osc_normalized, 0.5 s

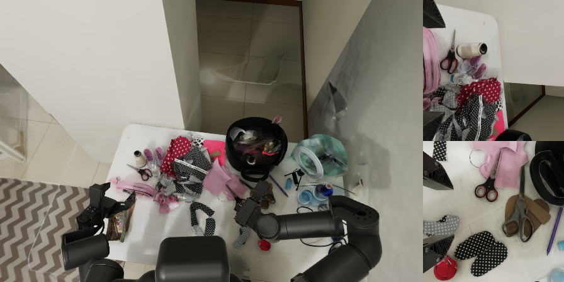R 301 -191 152, 18 -11 -98, -53 -85 0, 66. L 378 328 234, 79 -22 -57, -27 -96 -1, 108. Camera 55 -46 1269, 47 2 -88, 5 -100 0

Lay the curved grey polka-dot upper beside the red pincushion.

done
